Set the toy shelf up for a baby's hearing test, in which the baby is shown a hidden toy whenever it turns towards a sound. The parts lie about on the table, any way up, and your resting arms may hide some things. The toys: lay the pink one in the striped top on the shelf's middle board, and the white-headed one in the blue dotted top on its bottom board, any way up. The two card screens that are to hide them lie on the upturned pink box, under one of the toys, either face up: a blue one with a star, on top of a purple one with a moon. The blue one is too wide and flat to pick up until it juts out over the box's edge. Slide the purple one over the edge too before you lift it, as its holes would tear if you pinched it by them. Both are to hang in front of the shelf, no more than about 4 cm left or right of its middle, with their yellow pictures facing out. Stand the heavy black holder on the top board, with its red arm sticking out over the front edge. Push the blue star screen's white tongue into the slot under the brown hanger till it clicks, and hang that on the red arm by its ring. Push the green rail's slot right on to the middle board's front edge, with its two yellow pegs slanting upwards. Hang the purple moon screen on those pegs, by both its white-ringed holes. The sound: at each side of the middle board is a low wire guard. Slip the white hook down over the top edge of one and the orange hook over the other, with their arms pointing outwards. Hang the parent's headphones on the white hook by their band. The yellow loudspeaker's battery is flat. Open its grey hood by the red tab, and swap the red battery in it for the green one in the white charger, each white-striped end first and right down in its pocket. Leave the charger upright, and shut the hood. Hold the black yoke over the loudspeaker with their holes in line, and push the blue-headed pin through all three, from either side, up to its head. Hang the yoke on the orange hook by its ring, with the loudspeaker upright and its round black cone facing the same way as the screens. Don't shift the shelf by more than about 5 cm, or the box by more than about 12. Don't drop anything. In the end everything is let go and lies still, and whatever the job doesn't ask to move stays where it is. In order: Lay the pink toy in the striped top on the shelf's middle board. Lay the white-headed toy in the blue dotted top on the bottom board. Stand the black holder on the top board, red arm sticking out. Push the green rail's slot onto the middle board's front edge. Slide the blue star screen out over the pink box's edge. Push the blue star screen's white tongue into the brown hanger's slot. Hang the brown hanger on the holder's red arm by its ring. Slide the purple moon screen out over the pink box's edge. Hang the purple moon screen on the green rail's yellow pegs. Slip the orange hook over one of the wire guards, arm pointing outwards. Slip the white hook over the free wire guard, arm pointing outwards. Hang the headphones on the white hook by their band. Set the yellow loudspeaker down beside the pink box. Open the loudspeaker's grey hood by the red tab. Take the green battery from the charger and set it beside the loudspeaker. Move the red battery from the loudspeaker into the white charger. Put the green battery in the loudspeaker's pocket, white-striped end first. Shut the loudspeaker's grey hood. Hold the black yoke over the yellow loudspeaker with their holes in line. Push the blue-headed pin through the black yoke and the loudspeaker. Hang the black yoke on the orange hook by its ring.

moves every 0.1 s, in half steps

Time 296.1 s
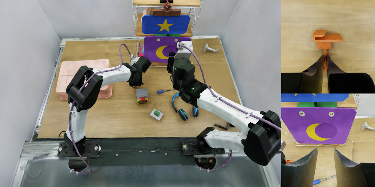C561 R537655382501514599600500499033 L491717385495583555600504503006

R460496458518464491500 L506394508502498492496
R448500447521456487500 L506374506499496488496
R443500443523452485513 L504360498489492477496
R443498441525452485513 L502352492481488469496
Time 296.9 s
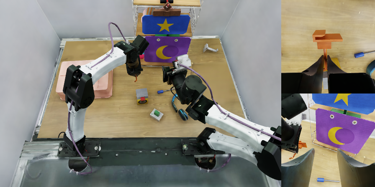C561 R527652367467496594594490533046 L492692386503590543599492511006

R452506450521460487500 L504402468476484465496
R448500449523458487500 L502410462472482463496
R445506443525452483500 L506402456466480458496
R441506441527448483500 L508400458466478454496
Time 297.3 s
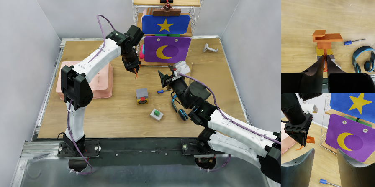C561 R522650362453490588588484545046 L492683383511594533596482519006

R437510447527446481500 L508402450464478452496
R432518453527446479500 L509408440462478452496
R434518461529446481500 L511416436460478452496
R437516469529446481500 L513414439462478452496
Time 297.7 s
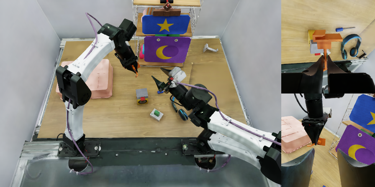C561 R513650355431484571572471563046 L493675377525595516589471536006

R443508477533446486500 L515406441464478450496
R443500481535444488500 L517400441466478448496
R455496480528456491500 L517398441466478448496
R469490476522468495500 L515400439464478448496
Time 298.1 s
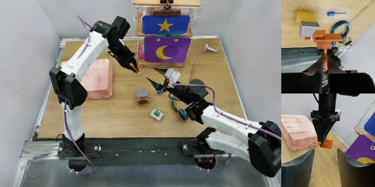C561 R508653356418484555557462573046 L494667372539592507579463549006

R481482473518480499500 L515406441464480450496
R489482481514488501500 L513414447466482454496
R494488490510494500500 L512420455472484459496
R496490494508496500500 L510426460476486463496
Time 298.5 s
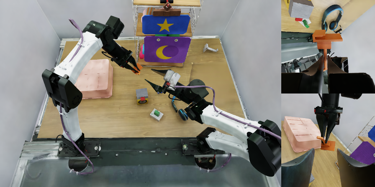C561 R506652353414482548551458575046 L496660366553585497568460562006

R498492496508498500500 L510430468482488467496
R500496498 L507434474487490469496
L507436478489492471496
R500504500 L505440480491494474496
